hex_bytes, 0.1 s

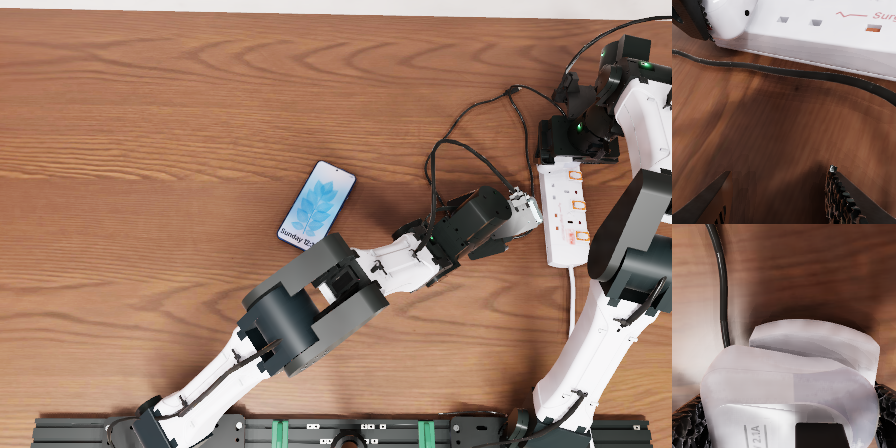R 393 852 416, -4 100 8, 100 5 -1, 69. L 290 878 330, 64 57 51, 40 32 -86, 40. Camera 898, 2 94 33, 100 -2 0

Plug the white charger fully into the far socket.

8258047FB800800800B087FA7617CA85D7B473D8DF
